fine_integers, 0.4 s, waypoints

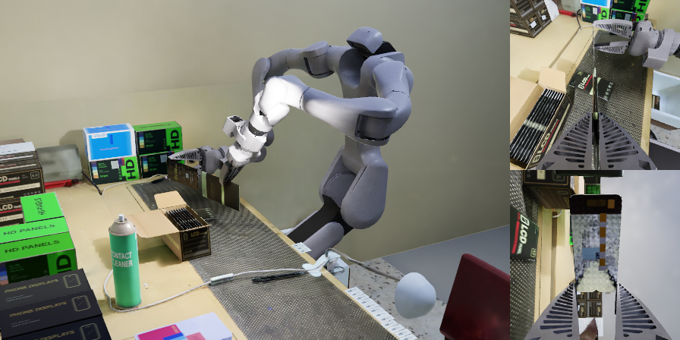R 580 -233 151, 97 25 0, 0 0 100, 68. L 472 18 182, 24 -52 -82, -90 -43 0, 8. Camera 950 1628 829, -32 -88 -34, -94 34 0
58049,-23291,15144,10774,13901,13924,6832,47185,1840,18202,22972,-14529,7263,785

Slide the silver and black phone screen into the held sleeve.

56977,-22785,14162,10893,13898,13832,6292,47198,1851,18201,22975,-14533,7267,213
